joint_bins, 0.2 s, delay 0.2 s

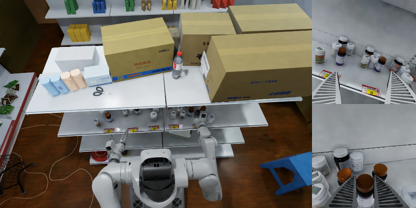R joints -74 -15 18 -141 35 -59 -18, 528 -370 108, 85 -15 -50, -17 -99 0, 40. L joints 125 -17 -8 -164 -16 23 -12, 341 259 168, 93 1 -37, 13 -94 31, 119. Camera -159 4 1304, 55 -2 -84, -5 -100 -1

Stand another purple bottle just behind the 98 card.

127 128 126 130 126 132 129 70 128 128 128 128 128 128 128 253
